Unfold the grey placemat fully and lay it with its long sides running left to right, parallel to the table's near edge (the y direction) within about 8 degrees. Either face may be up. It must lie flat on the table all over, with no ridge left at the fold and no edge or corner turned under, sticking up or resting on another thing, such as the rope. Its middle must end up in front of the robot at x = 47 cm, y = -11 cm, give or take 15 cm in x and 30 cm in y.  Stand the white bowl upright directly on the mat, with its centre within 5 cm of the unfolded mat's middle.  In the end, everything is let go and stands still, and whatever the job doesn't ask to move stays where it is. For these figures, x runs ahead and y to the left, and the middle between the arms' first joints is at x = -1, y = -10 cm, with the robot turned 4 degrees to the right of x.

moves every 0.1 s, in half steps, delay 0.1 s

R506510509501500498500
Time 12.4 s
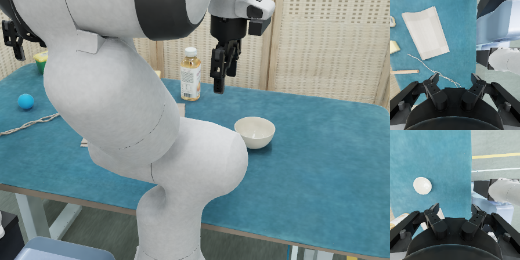C533 R517609466498600499465499406085e478524356 L397609508499600500467500406085e360524396

R513520517501498496500
R525540535503496495490
R534560547505496495490
R539572550503494495493
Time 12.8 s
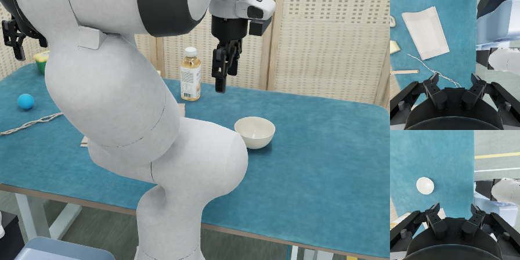C533 R518610470500600502465502406078e479523358 L397609508499600500467500406085e360524396

R544580551503492497492
R548582552503492497492
R553582555505492497492
R543566539503492497500
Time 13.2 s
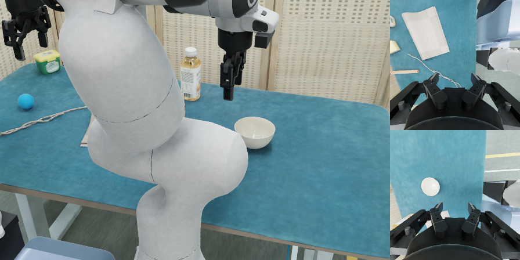C533 R523620478501600507467507406067e482519368 L397609508499600500467500406085e360524396

R543566541503492497492
R545566547503492497492
R549570554505492497494
R540558546503492497500
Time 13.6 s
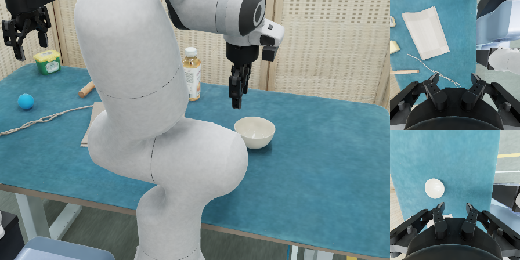C533 R528628485503599511470511405058e487516378 L397609508499600500467500406085e360524396

R541564548503492497492
R540568554503492497492
R544576559506492499494
R535564549504494499500
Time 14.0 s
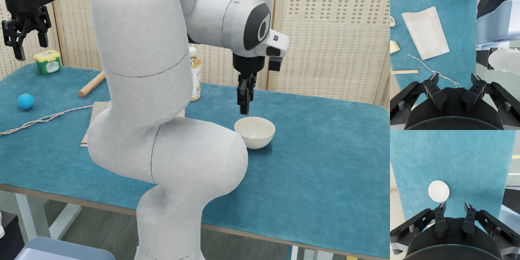C533 R534636491505599515473515405050e491516389 L397609508499600500467500406085e360524396

R527568543
R519566536
R514564532
R513560528500496502500
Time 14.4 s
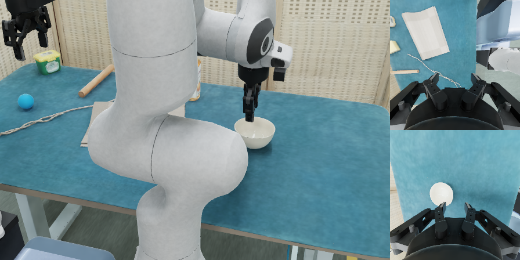C533 R537645496505599516474517405050e495517400 L397609508499600500467500406085e360524396

R512552524
R511546520
R510532516
R507528513
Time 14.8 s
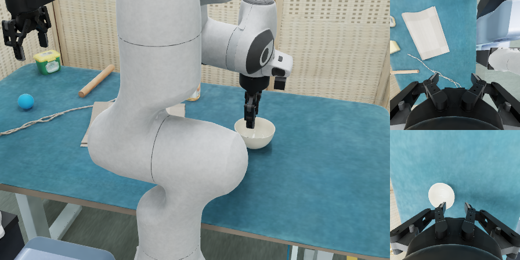C533 R539651499505599516475517405050e497518407 L397609508499600500467500406085e360524396

R505526511
R504528509
R504530509
R504532509
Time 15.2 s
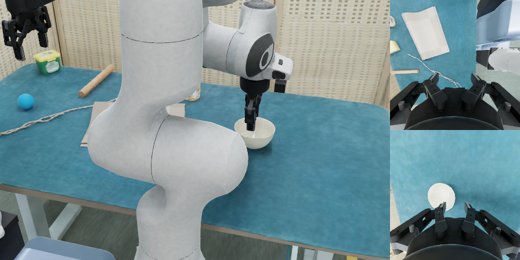C533 R539653499505599516475517405050e498519409 L397609508499600500467500406085e360524396

R504526509
R502522508
R502516508
R501512506
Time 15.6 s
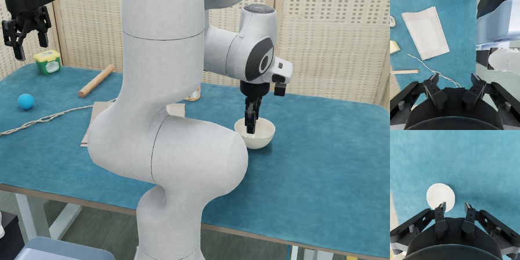C533 R539655500505599516475517405050e499519411 L397609508499600500467500406085e360524396

R501512506
R501512506
R503510505
R503508503
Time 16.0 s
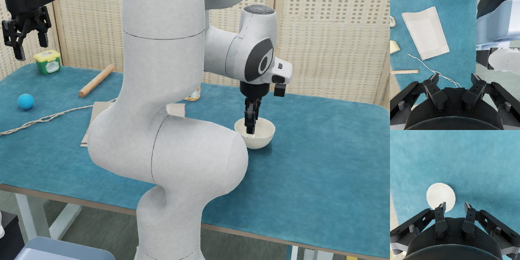C533 R539656500504599517475517405050e499520412 L397609508499600500467500406085e360524396

R502504501
hold
hold
hold
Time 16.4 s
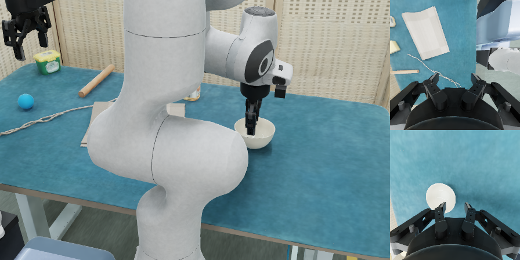C533 R540657501504599516475517405050e500520414 L397609508499600500467500406085e360524396

hold
R500506500
R500514502
R503532503
R504548507
R503542505
R504544509
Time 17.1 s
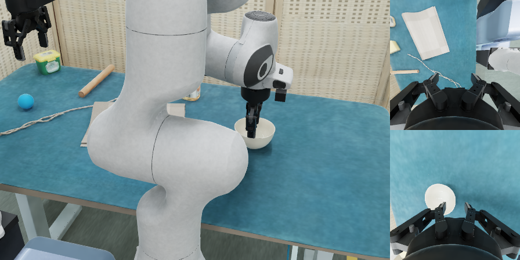C533 R540660501504599517475517405050e500521416 L397609508499600500467500406085e360524396

R503540512
R501536512
R499528511
R497524511
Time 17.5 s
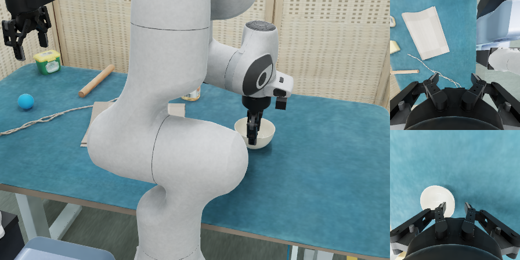C533 R541666501505599516475517405050e502524421 L397609508499600500467500406085e360524396

R499522511502500500500
R499520511
R498522509
R498516507
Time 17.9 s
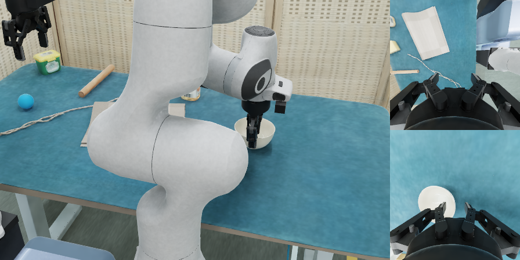C533 R541669502505598517475517405050e503525424 L397609508499600500467500406085e360524396

R498514507
R500514506
R500510506502500501460
R499508504500500502460
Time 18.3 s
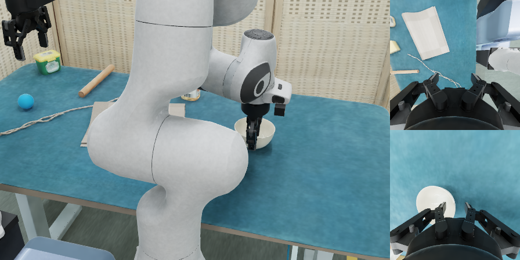C533 R541671503505598517475517405049e503526426 L397609508499600500467500406085e360524396

R497504505500500502460
R497502505500500502463
R497502503500500502473
R497502503500500502483
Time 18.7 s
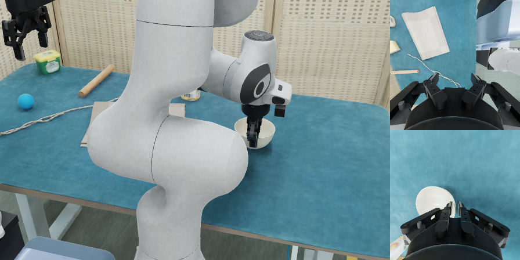C533 R542671503505598517475518405012e504527427 L397609508499600500467500406085e360524396

R498502500500500502493
R498502500500500502495
R498502500500500500495
R498502499500500500495
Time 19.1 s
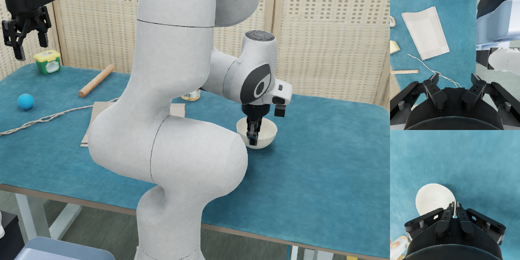C533 R541671503505598517475518405005e504527427 L397609508499600500467500406085e360524396

hold
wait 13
R498492499 L510508508
R498480499 L518514516500498498500
R498458499 L537530534500494498500
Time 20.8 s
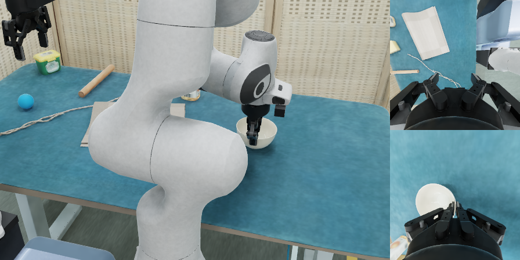C533 R541671503505598518475518405005e504526426 L397609508499600500467500406085e360523396

R500436498 L555544548498492499500
R501422498 L565552552498490499500
R513406484 L570556559496488499500
R520398474 L573558562496488499500
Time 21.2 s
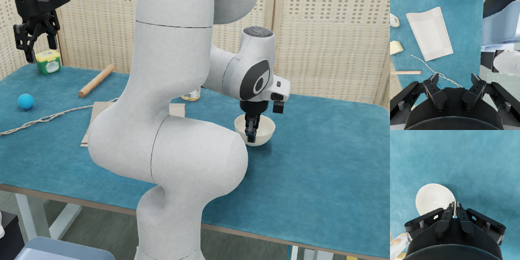C533 R540668504504598517476518404005e503525424 L403614513500600502469502405085e362521403

R526398463 L576558565496488499500
R521414462 L561546553496490499500
R528434446 L563548554496488499494
R536452429 L566548558496488499494
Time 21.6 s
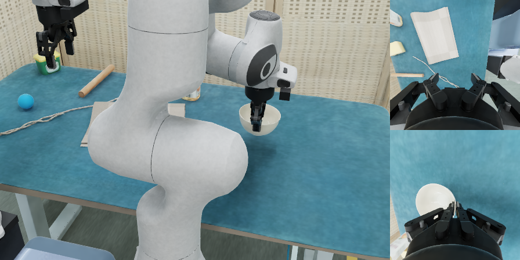C533 R543659502504598518476518405005e501521416 L411621521500600502473501404084e368517416

R547464416 L571554563496488499495
R541468426 L560546551496490499500
R543468425 L563550552496488499500
R543466425 L565552556498488499500
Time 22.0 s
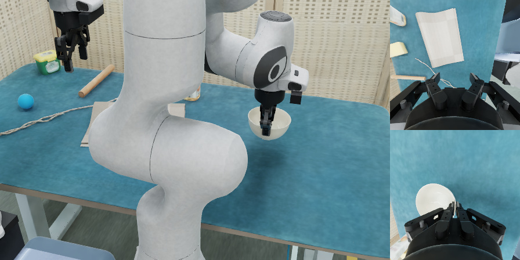C533 R549657493505598517475518405005e501520411 L419627528499600501477501403078e373516428

R546466420 L571556563498488499500
R537468433 L558548551498490499500
R536468431 L559550555498490500500
R536468429 L562554559498488500500
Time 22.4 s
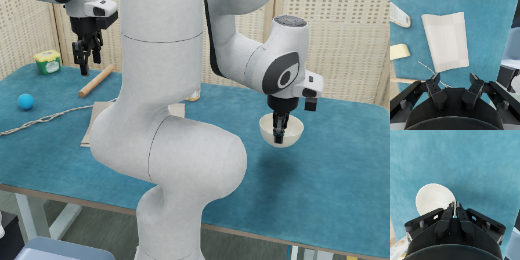C533 R556657484506599516475517405005e502519407 L427632534500600500481500402078e378517439

R541468424 L568556565500488502500
R532468436 L555550556500490502500
R533470434 L558552558499490502494
R533470432 L560556559499490502494
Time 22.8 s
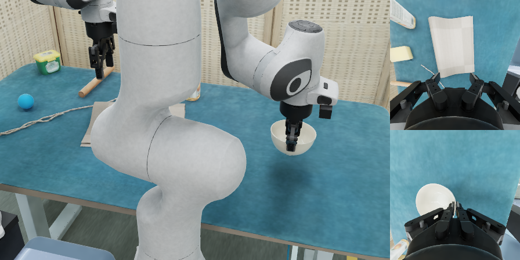C533 R562657475506599516475517405005e502518404 L435638541501600500486500401077e382519450

R539472424 L566558566500490502500
R530472439 L555550556500492502500
R532470436 L558556558500492502500
R531470435 L558560560500490502500
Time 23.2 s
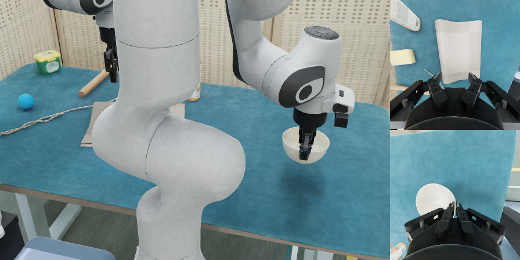C533 R568657466506599515475516405005e503518401 L442644548500600500489500401072e387523460

R535472427505498505495 L564566565500488502500
R528472439505498505495 L553558555500490502500
R525472444505500503495 L543564547500492502500
R521472451 L530566538
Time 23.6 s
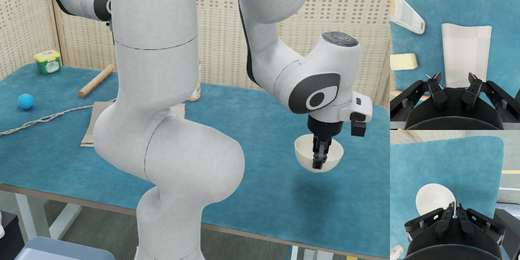C533 R574657457506599515475516404005e503517398 L450651554500600499493499400072e392529469

R519474454505498503495 L523564533
R516474457505498505495 L517560529
R513474462505498505495 L516552525
R511472468505500505495 L514544523502496501500
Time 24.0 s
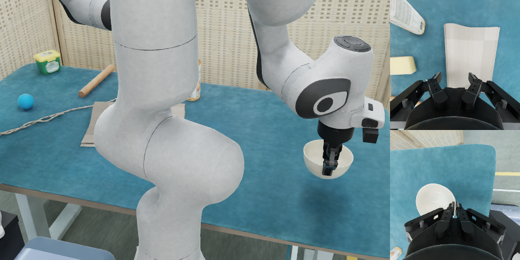C533 R578657451506599515475516404005e504517396 L453659557500600498494498400072e395534475

R508472475505500503495 L511536520
R505472480505500503495 L506532517
R506472482505498503495 L504532516
R505474480505498503495 L503532514
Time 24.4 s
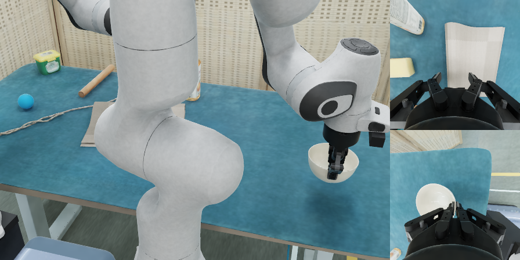C533 R580657448506599515475516405005e504517396 L454663558501600498495498400072e396536477

R507474480505498503495 L503532512
R506474482505498505495 L503526512
R503472487505500505495 L503520512
R500472492507500504495 L503516512
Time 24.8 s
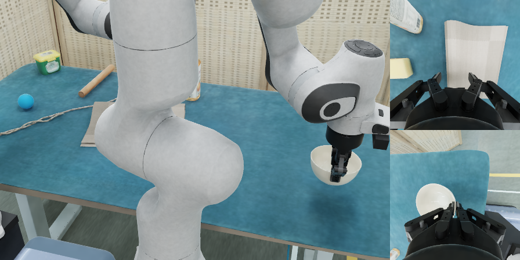C533 R581657445506599515475516404005e504517395 L454665558501600498495498400072e397537478

R499472496507500502495 L503514512
R500472498507498502495 L502512510
R500472498507500502495 L501510506
R500474498505500503495 L501506504
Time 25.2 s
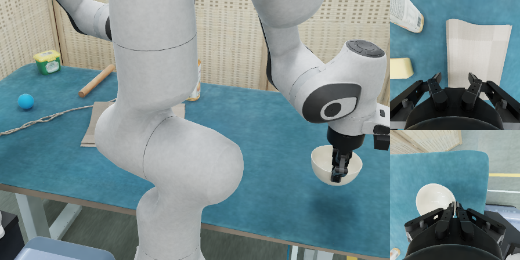C533 R581656445506599515475516404005e504517394 L454667559500600499496499400072e398538479

R500480498
R500490498
hold
R500506498
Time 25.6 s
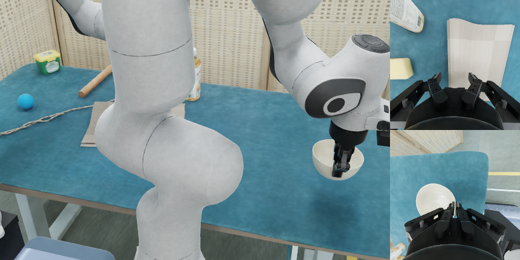C533 R581653445505598518475518405005e502517391 L454668559500600500496500400072e398539480

R500508498
R500508498
R500508498
R500508498
R500506498
R502506500
R502504501
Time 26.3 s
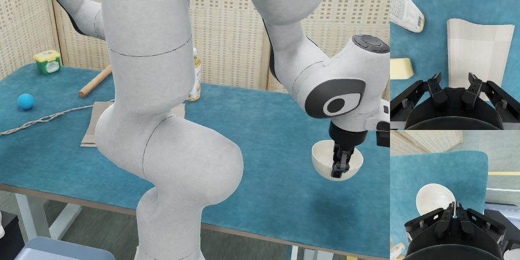C533 R581653445504598518475518405005e502517391 L454668560500600500496500400072e398539480

hold
R504500501
R505498503
R505498503
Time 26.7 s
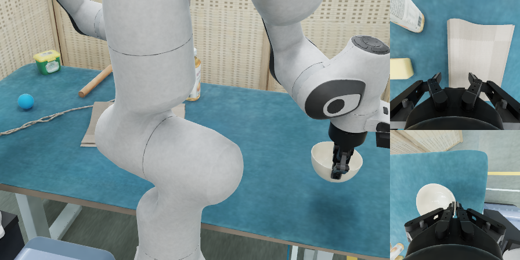C533 R580654444504598517475517405005e502517391 L454668560500600500496500400072e398539480

R505498503
R503498503
R503498503
hold
hold
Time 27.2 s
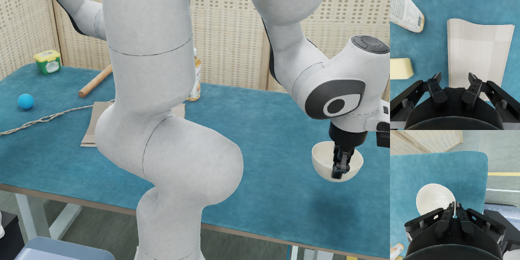C533 R581653445504598517476518405005e502517391 L454668560500600500496500400072e398539480

hold
L499504496
L499510496498500500500
L499514496
L499518496494500500500
L500524498494500500500
L500526498492500500500
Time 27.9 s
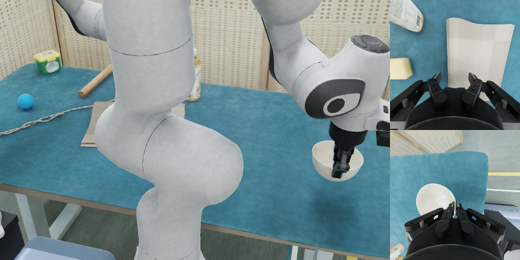C533 R581653445505598517475518405005e502517391 L454668559500600499496499400072e398539480

L502530500492500500500
L502530501489500499500
L503528503489500499500
L506528507491500498500
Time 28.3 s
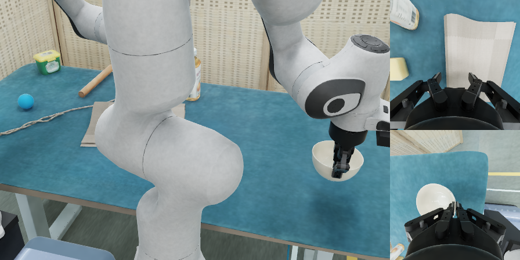C533 R581653445505598517475518405005e502517391 L453671558499600498496498400072e399540481

L508528506493500498500
L508528506493502498500
L508528508493502498500
L509530510495502497500
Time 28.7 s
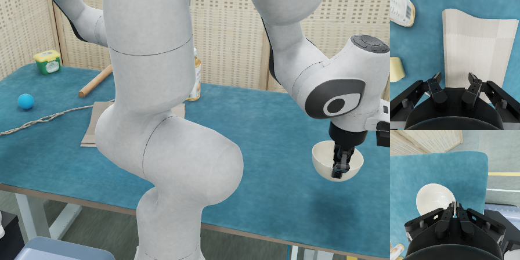C533 R581653445505598517475518405005e502517392 L453673558498600496497496400072e399541482

L509528510
L509530510
L509530512
L512530514
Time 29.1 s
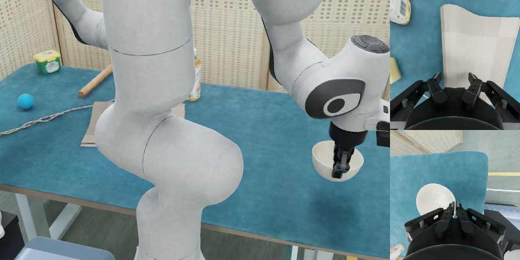C533 R581653445505598517475518405005e502517392 L453676557498600495497495400072e400543483

L512530516
L512530516
L510530516
L510530514
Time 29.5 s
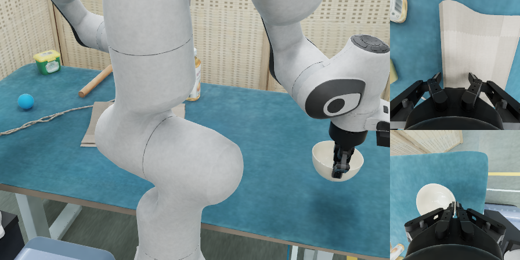C533 R581653445505598517475518405005e502517392 L453678557498600494497494400072e400544484

L510528514
L510528514
L510528516
L508530516
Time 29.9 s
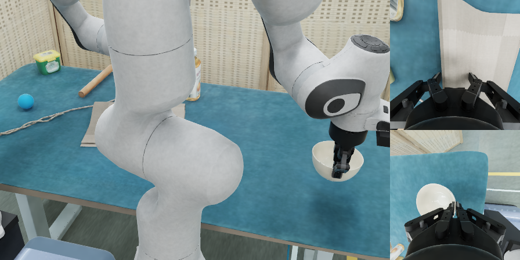C533 R581653445505598517475518405005e502517392 L453680557498600494497494400072e400545485

L508530516
L508530516
L508530516
L508530516
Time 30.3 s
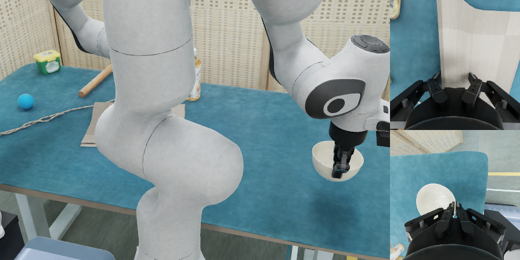C533 R581653445505598517475518405005e502517392 L453682557498600494497494400072e401546486

L508532516
L508532516
L508534515
L508536515
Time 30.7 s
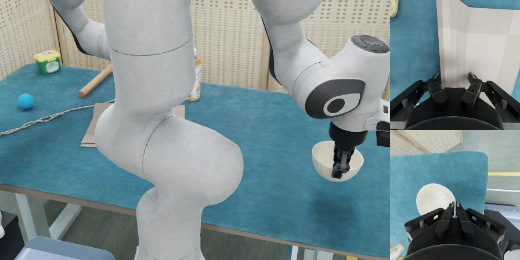C533 R581653445505598517475518405005e502517392 L453684557498600494497494400072e401547486

L508540515
L508544515
L500500500500500500500
hold
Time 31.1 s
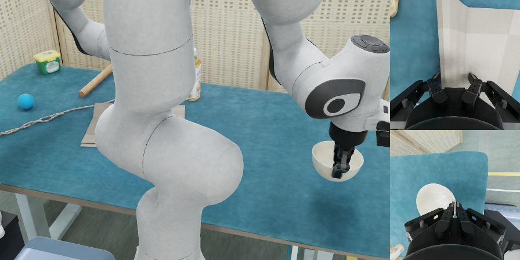C533 R581653445505598517475518405005e502517392 L453684557498600494497494400072e401547486

hold
hold
L500494500504500499483
L500488500505500497483
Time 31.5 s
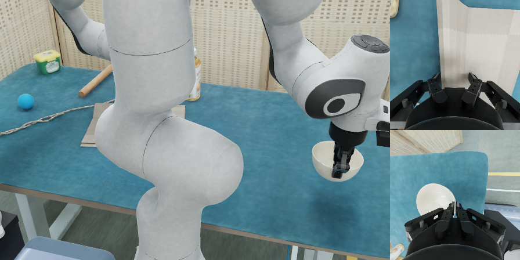C533 R581653445505598517475518405005e502517392 L453684557498600494497494400071e401547486

L500480500509500496471
L497480497510500498481
L496488493508500498460
L496492493504500499460
